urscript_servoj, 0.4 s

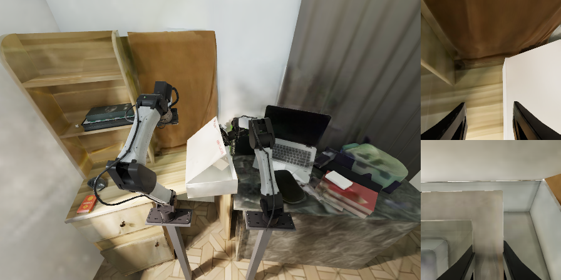R joints 14 130 107 -61 -66 -82, 402 28 154, -18 90 -40, 98 18 -2, 22. L joints -6 65 95 -73 -14 -12, 268 242 380, 73 15 -67, 21 -98 0, 45. Camera -405 -8 742, 82 7 -57, 6 -100 -3
servoj([0.2455, 2.2604, 1.8610, -1.0599, -1.1579, -1.4252]) # right
rq_move(199) # right
servoj([-0.1129, 1.1351, 1.6579, -1.2744, -0.2386, -0.2117]) # left
rq_move(138) # left

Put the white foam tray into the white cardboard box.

servoj([0.3287, 2.3025, 1.8545, -1.0066, -0.8666, -1.3567]) # right
rq_move(255) # right
rq_move(137) # left
